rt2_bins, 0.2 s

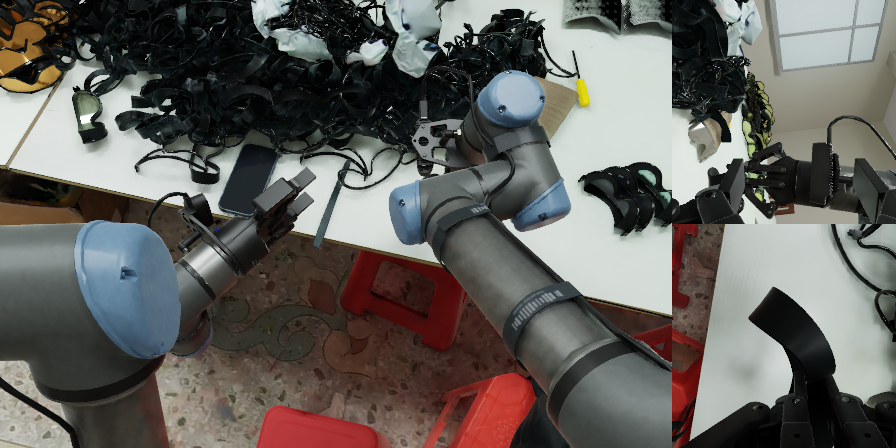R 639 -202 137, 21 9 -97, 97 6 22, 13. L 543 31 249, 76 -65 2, -9 -7 99, 73. Camera 74 -30 997, 48 2 -88, 6 -100 1

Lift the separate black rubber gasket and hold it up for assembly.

0 127 145 148 122 134 54 255 129 97 119 117 127 125 42
